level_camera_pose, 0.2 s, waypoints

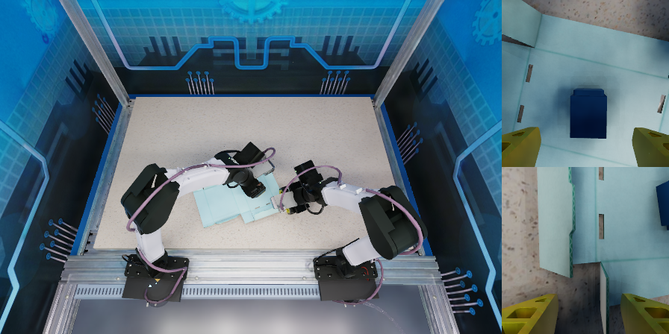R 125 931 385, -47 86 17, -33 -35 88, 43. L 11 884 437, 33 91 24, 55 2 -83, 61. Camera 954, 0 87 49, 100 0 0
R531733346453586517467465588043 L503721359533591524555502417061

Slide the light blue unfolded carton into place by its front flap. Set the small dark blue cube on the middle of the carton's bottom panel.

R536714346450584519468461586043 L496706356533592523555501416062
